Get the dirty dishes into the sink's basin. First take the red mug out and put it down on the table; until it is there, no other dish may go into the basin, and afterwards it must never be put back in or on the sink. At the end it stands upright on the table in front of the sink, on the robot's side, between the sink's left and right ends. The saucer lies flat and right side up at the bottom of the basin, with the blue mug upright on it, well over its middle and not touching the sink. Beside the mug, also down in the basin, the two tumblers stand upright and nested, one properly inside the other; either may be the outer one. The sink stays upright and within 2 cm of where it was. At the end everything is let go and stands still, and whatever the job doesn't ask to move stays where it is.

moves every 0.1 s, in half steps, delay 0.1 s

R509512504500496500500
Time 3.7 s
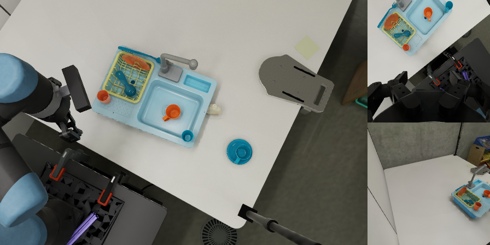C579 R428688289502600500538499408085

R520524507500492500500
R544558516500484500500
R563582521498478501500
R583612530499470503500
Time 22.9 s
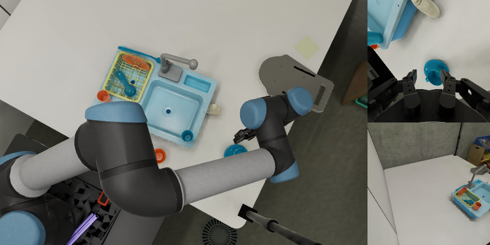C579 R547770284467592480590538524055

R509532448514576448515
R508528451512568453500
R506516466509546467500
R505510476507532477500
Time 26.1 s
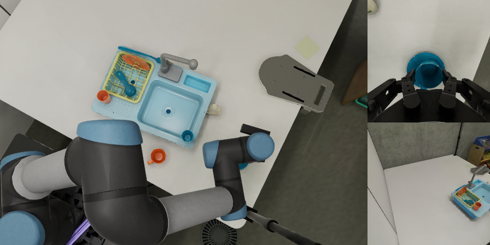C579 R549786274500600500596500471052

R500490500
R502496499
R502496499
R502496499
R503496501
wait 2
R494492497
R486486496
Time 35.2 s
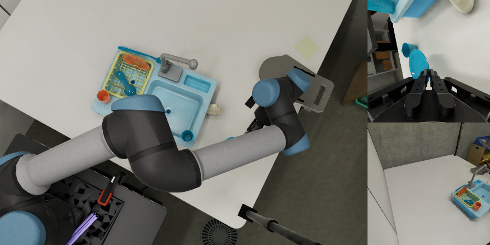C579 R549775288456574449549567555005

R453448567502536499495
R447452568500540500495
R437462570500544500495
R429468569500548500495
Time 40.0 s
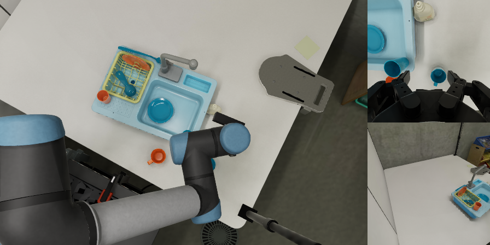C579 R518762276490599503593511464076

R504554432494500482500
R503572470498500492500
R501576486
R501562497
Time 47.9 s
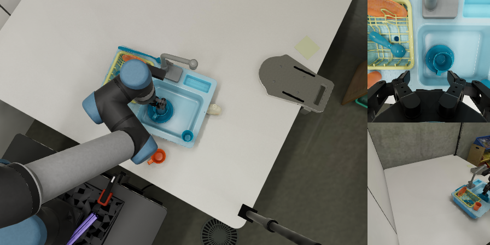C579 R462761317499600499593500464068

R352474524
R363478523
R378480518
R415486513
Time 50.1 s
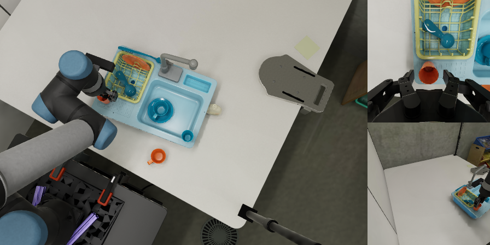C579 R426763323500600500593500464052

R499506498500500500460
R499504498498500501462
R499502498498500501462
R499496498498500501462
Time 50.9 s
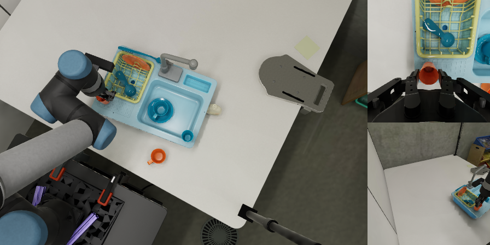C579 R426761323499600499593501464038

R502492503
R502498503
R502498503
hold
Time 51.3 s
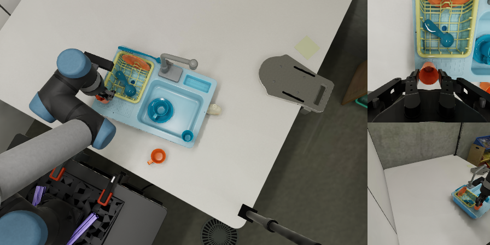C579 R426760323499600500593501464038

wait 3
R503490501
R504480500
R526472494
R547470489
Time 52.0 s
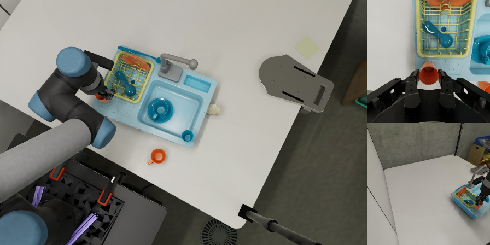C579 R427758323499600500593501464038

R586478477
R611486472
R637500464
R644508464
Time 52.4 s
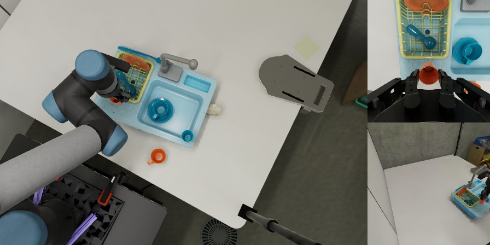C579 R443754319499600500593500464038

R649516461
R649516461
R646518461
R644518462
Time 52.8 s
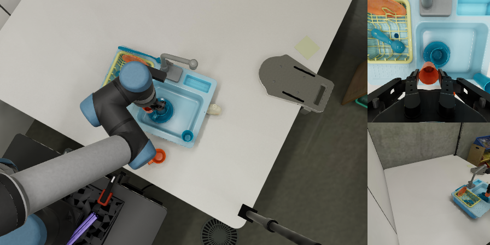C579 R470757312499600500593500464038

R627530467
R610542470
R571562479
R546574484
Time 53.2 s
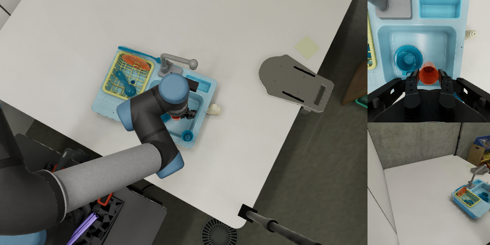C579 R492762307500600500593500464038

R518570494
R507560496
R501536497
R498524497
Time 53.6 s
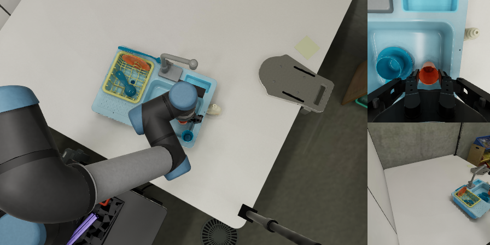C579 R496774306500600500593500464038

R498510497500500500522
R498508497500500500522
R498504497500500500522
R498504497498500501517
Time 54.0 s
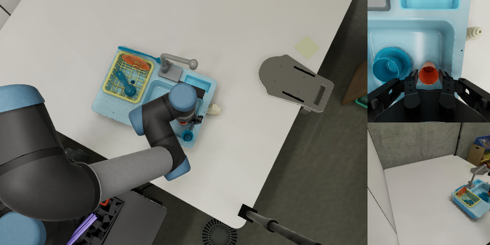C579 R496775306500600500593500464049

R498504497498500501506
R499502498
R498502501
R498500501
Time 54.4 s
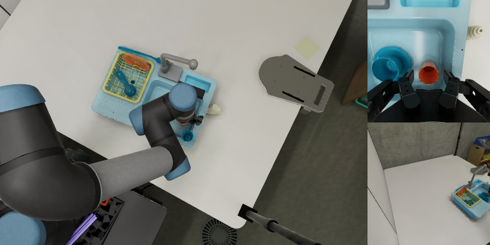C579 R496776305500600499593500464060

R500490500
R500480500
R500452500
R503432501
R508410490
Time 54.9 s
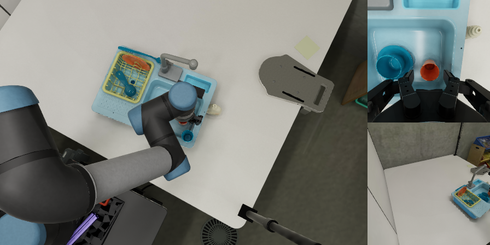C579 R495771305499600499593501464060

R511406480
R518418452
R522436434
R525466425
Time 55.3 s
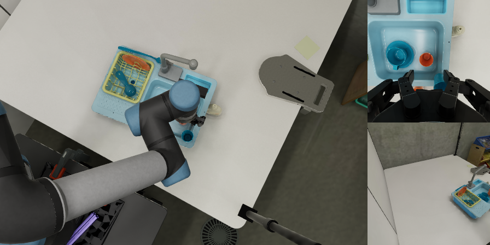C579 R496758301499600499593501464060

R521486430
R514504452
R507506473
R502504492
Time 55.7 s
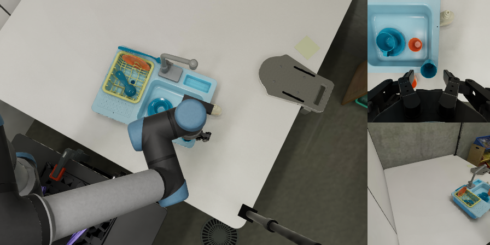C579 R500755288499600499593500464060

R502500496
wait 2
R500506500
R498512501
R498524501
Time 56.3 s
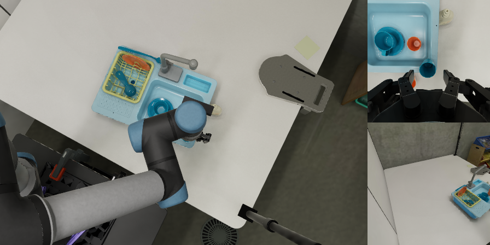C579 R500756288500600499593500464060

R497530502
R496534500
R496534500
R498524501500500500460
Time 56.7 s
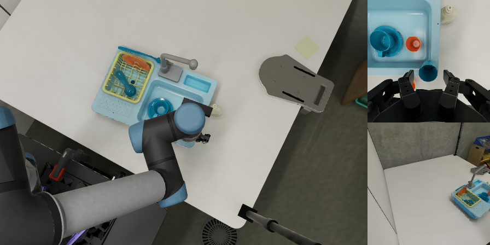C579 R500761288500600499593500464060

R498516501500500500460
R498506501500500500460
R498504501500500500460
R498500501500500500462
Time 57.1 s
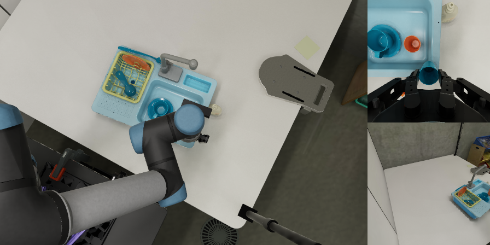C579 R500763288500600500593500464038

R498500501500500500462
R498494501501500502462
R498488501
R498480501
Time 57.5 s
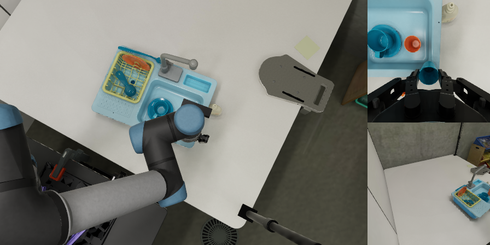C579 R500763288499600500593500464038

R500474500
R503480501
R505488501
R505494501
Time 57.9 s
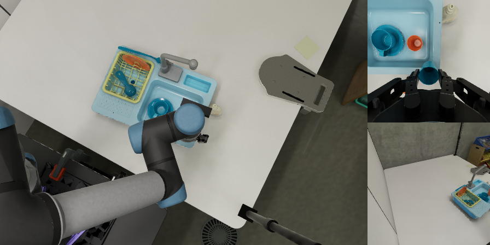C579 R499761288499600500593501464038

R505494501
R504494502
R504494502
R503496501
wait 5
R498498508
R497498518
R491496540
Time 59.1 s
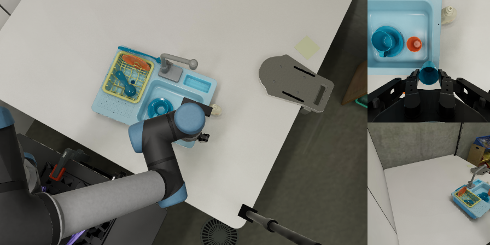C579 R500760289499600500593501464038

R488496558
R483500570
R482502573
R484512556
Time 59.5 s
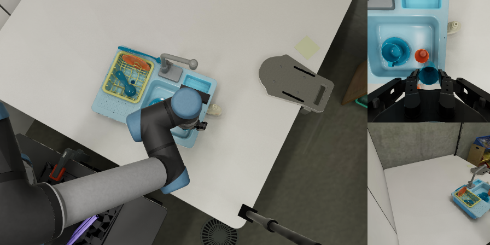C579 R498758299500600500593500464038

R488516539
R494526517
R496530509
R498536501
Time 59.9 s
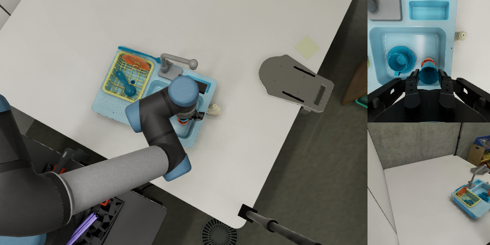C579 R496761306500600500593500464038

R496538500
R495540499
R495538499
R495530499
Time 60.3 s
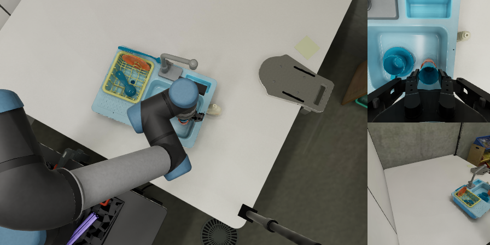C579 R497766306500600500593500464038

R495524499
R494516497498500501522
R494512497498500501522
R494508497498500501522
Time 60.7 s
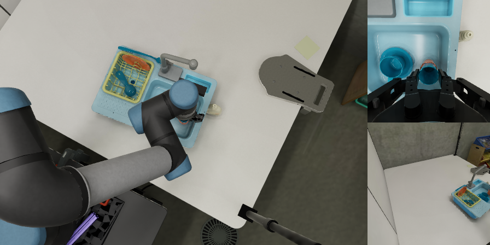C579 R497769306500600500593500464040

R495508499498500501517
R495508499498500501506
R495506499
R497504499
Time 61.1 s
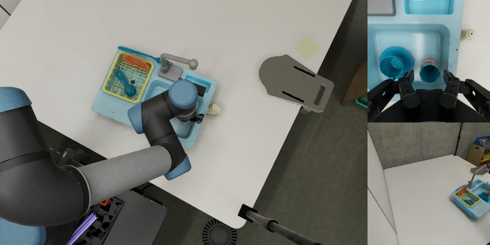C579 R496769306500600500593500464060

hold
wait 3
R500490500
R500480500
R502456499
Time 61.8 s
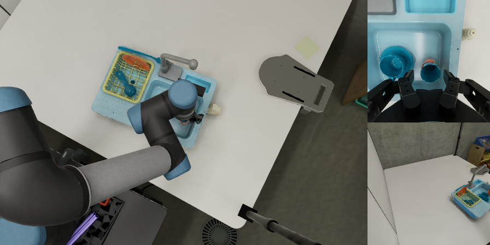C579 R496770306500600499593500464060

R503438501
R504424502
R504424502
R505440501
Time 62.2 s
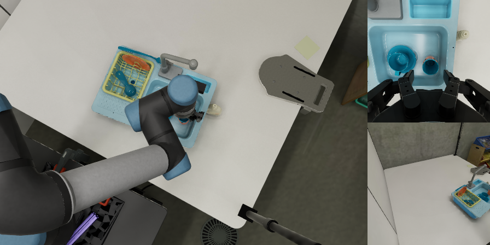C579 R495759306499600499593500464060

R503456501
R503478501
R503486501
R505494501
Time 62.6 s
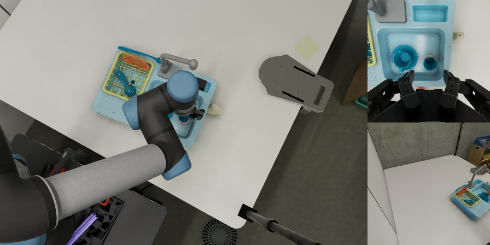C579 R495753306499600499593500464060

R505494501
R504494500
R502496499
hold
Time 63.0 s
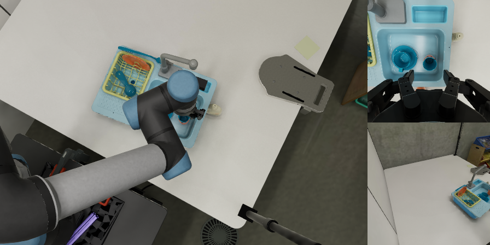C579 R496753306500600499593500464060

hold
hold
hold
hold
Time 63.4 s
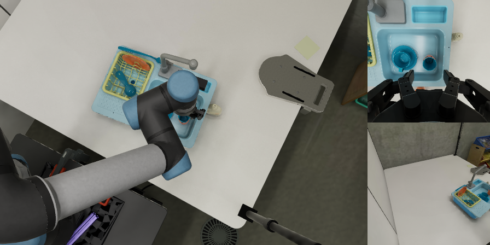C579 R496752306500600499593500464060

hold
hold
hold
hold
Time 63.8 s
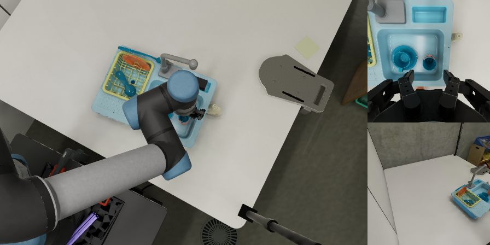C579 R496752306500600499593500464060

hold
hold
hold
hold
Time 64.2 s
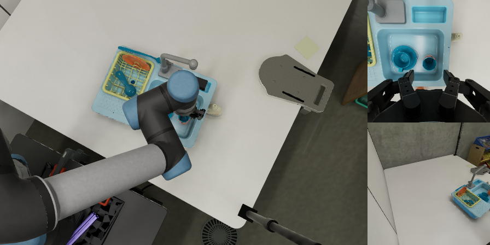C579 R496752306500600499593500464060

done
